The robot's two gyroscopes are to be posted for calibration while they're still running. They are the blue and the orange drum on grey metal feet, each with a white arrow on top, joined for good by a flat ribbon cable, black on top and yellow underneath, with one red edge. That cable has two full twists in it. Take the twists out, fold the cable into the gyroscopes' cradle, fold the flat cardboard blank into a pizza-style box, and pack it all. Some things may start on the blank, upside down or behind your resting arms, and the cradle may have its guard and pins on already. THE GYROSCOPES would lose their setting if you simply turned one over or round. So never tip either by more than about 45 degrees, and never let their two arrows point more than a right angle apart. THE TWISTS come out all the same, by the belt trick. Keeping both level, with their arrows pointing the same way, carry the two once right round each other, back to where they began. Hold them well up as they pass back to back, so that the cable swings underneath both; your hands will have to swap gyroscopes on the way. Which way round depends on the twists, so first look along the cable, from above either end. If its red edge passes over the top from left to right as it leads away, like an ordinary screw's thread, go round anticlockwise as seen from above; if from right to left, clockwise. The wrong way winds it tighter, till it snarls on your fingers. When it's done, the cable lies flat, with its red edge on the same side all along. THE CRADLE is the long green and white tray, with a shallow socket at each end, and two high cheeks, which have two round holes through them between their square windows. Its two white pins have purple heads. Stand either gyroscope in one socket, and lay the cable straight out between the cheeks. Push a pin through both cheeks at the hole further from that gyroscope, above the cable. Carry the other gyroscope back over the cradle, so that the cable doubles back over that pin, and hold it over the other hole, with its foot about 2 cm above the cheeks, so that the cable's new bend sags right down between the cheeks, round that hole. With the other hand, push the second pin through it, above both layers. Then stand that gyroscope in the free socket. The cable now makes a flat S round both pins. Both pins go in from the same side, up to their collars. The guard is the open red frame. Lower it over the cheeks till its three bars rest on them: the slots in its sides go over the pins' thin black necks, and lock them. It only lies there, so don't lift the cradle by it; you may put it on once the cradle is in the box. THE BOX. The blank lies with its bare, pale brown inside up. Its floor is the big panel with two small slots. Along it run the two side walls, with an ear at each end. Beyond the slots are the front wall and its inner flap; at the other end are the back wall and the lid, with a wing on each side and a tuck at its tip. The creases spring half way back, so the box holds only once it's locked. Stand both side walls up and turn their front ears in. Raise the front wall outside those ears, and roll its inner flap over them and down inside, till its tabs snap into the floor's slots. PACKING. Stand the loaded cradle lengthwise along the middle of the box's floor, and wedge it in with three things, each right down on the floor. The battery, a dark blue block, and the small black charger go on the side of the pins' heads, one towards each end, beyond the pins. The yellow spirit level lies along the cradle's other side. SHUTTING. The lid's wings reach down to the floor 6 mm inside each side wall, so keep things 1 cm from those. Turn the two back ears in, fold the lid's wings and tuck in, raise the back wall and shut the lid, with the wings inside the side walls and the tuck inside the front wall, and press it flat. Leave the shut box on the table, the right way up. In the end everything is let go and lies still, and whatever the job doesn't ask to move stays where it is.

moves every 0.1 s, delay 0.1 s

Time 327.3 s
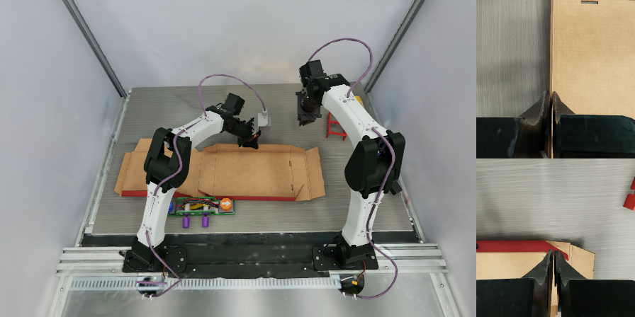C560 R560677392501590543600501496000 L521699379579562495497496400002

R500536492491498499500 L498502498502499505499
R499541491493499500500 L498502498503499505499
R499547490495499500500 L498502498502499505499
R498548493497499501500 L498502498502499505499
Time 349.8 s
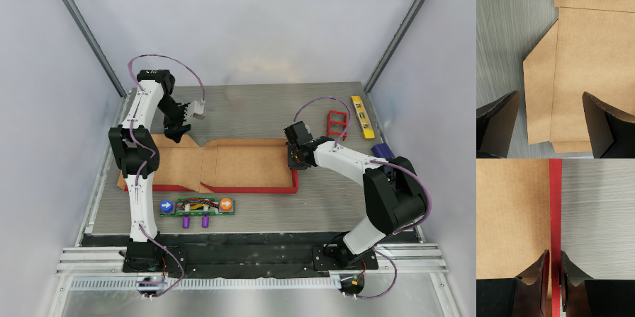C560 R553703359502588547600499498009 L443691388534594494504492400073

R494496506 L472497514508506507500
R495496504 L472498514507506507500
R495496504 L472498514507505507500
R495496504 L472498514507505506500
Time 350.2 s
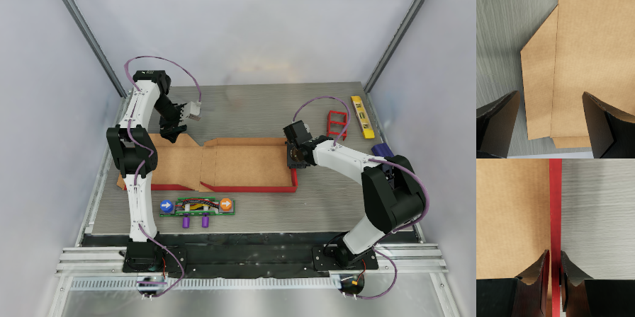C560 R552703360502588547600499498008 L440692389532595494503493400073

R495496504 L474497513507505506500
R495496504 L475496513507505506500
R495496504 L475496513507505506500
R495496504 L477496513507504506500
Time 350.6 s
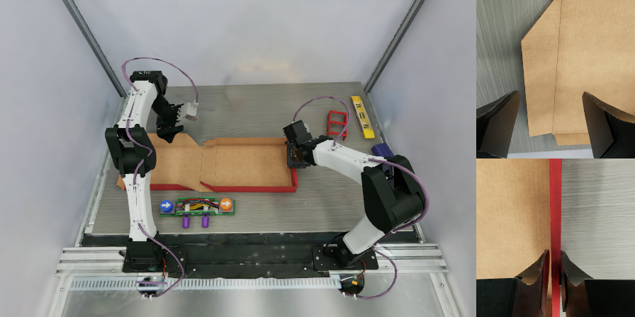C560 R552703360502588547600499498008 L437693389530595494503493400073

R495496503 L479495512507504505500
R496497502 L482494511507504505500
R497498501 L484494511507505505500
R497498501 L484494511506505505500
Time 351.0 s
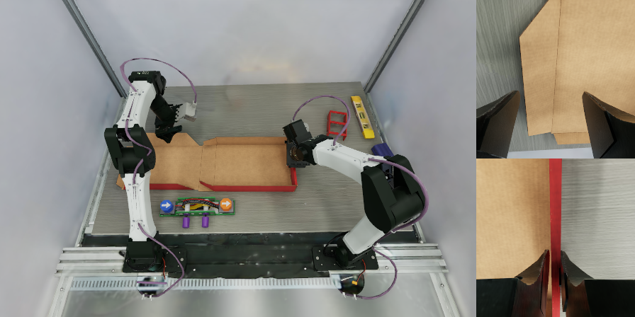C560 R552703360502588548600499498008 L436693389530595494503493400073

R497498501 L484494511507505505500
R497498501 L484494511507504505500
R497498501 L485494511506504505500
R497498501 L485494511506504505500
R498498501 L485494511506504505500
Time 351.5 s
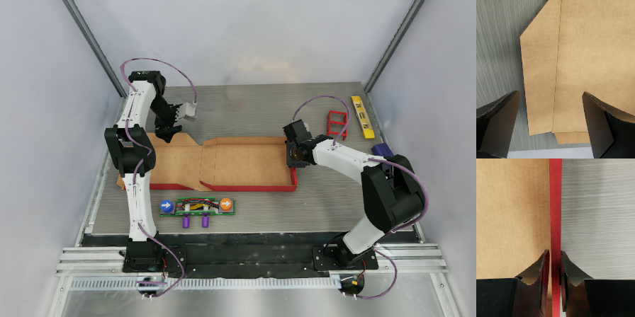C560 R552703360502588548600499498008 L436693390530595494503493400073

R498498502 L485494510506504504500
R498498502 L485494510506504504500
R498498501 L486494509506504504500
R499498501 L488495508505503504500
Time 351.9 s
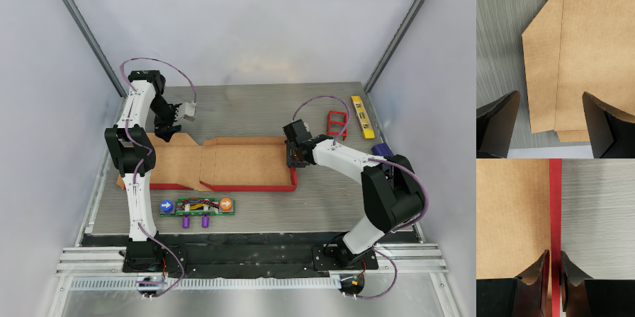C560 R552703361501588548600500498008 L435693390529596495502494400073

R499499501 L489495508505503503500
L489495508505503503500
R499499501 L490495508505503503500
R499499501 L490495507505503503500
R499498501 L490495508505503503500
R499499501 L490495507505503503500
R499499501 L490495507505503503500
R499499501 L490495508505502503500
R499499501 L490495507505502503500
R499499501 L490495507505502502500
R499499501 L490495507505502502500
R499499501 L490495507505502502500
L490495507505502502500
L490495507505503503500
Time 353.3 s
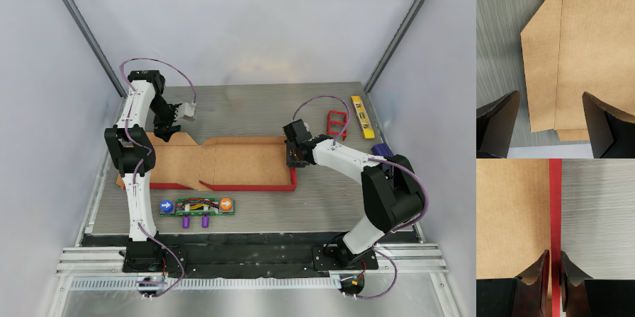C560 R552703361501588548600500498008 L434693390528596495501494400073

L491495507505502502500
L494495506504502502500
L496495505504502502500
L497495504503502502500
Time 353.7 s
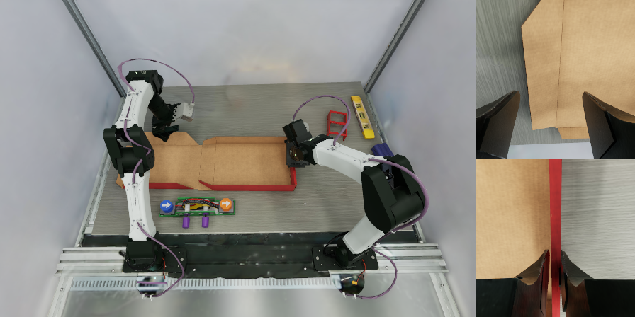C560 R551703361501588548600500497008 L433693391527596496501496400073

L497495504503501502500
L498495504503501501500
L498495504503501501500
L498505506503501501500
L499515507503502501500
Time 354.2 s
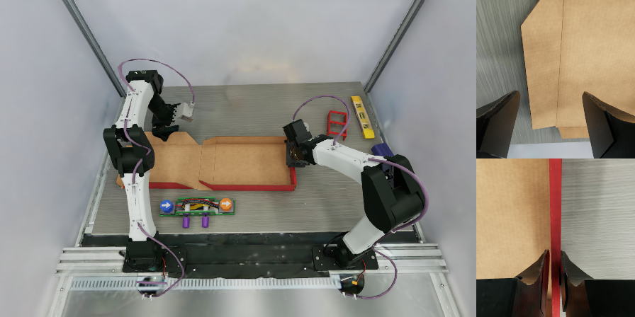C560 R551703361501588548600500497008 L432693391527596496500496400073

L499523508503502501500
L499523508503502501500
L500518510504502501500
L500510510505502501500
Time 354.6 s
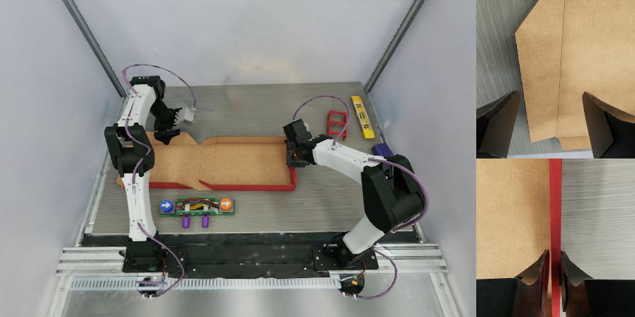C560 R551703361501588548600500497008 L432701392527596496500496400073

L500510509504501501500
L500510507503501501500
L500510506503501501500
L500511505
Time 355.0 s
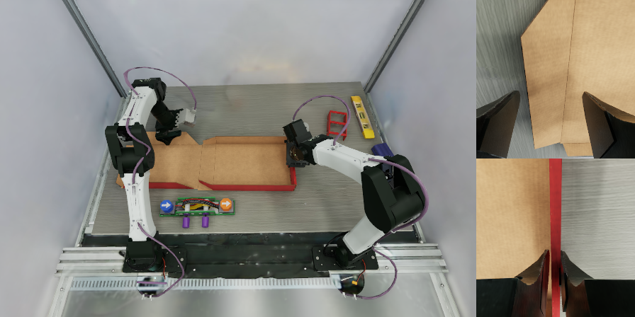C560 R551703361501588548600500497008 L432703393527596498500497400073

L500512504
L500511505
L500510504
L500508503
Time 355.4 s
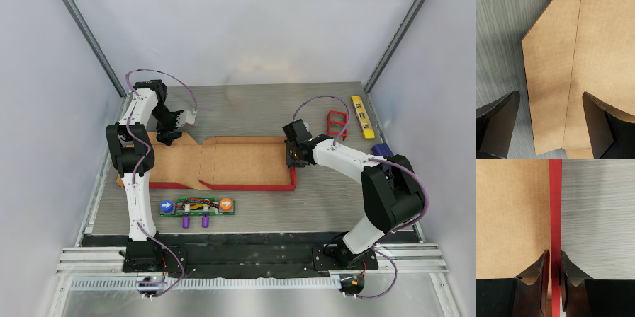C560 R551703361501588548600500497008 L432705394527596498500498400073

L500506503
L500504502
L500504501
L500504501
